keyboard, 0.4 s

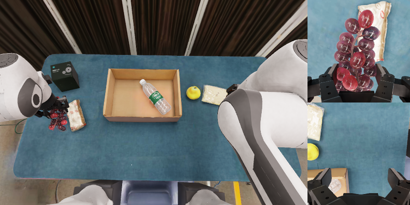R 256 536 163, 0 100 0, -4 0 -100, 85. L -410 696 217, -6 99 -14, 90 11 42, 54. Camera 855, 1 93 36, 100 -1 0

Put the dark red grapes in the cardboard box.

L> x10
